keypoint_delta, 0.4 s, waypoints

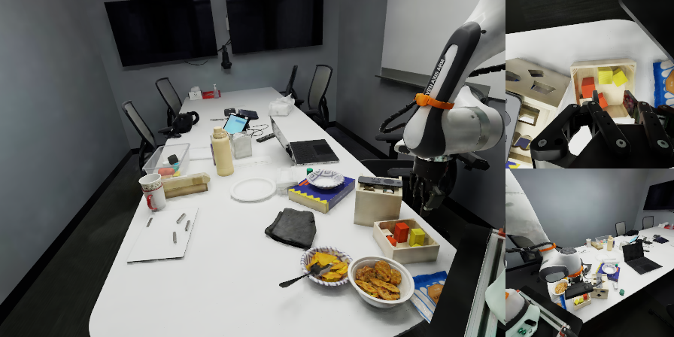R 437 483 648, 0 100 2, -7 2 -100, 41. Camera 630, -4 43 90, 99 10 0

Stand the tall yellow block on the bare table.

R509562500495502492503500500
